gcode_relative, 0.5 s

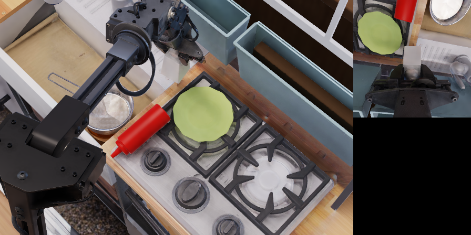R 366 150 109, 29 7 -95, -22 97 0, 29. Camera 41 -189 841, 30 32 -90, 73 -69 0

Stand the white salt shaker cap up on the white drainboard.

G91 G1 X10.8 Y82.1 Z-36.9 A0.4 B-1.0 C12.7 S0.0
